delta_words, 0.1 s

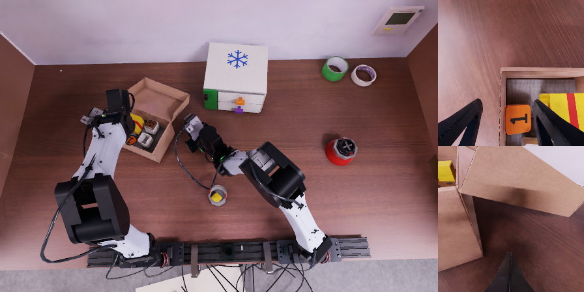R -125 851 401, -67 34 66, 70 -2 71, 0. L -354 778 342, -50 83 23, 39 -2 92, 50. Camera 894, 0 93 36, 100 0 0

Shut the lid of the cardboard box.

R left 2 down 1 away 18 cw 2 tipleft 1 L left 1 down 15 near 9 tipnear 1 ccw 1 tipleft 1 close 1
